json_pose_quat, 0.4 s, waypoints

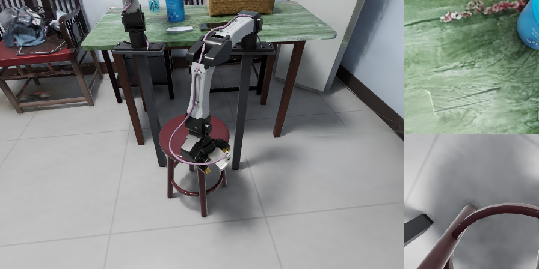R -321 -113 -330, 9 -36 -93, -66 68 -33, 94. L 280 268 314, 47 -2 -88, -2 -100 1, 94. Camera -982 -116 427, 73 7 -68, 7 -100 -2
{"right": {"position": [-0.321, -0.113, -0.330], "rotation": [0.026, 0.354, -0.916, 0.188], "gripper": 0.094}, "left": {"position": [0.280, 0.268, 0.314], "rotation": [0.008, 0.970, -0.008, 0.242], "gripper": 0.094}}

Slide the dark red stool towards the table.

{"right": {"position": [-0.306, -0.112, -0.330], "rotation": [0.010, 0.354, -0.915, 0.193]}}
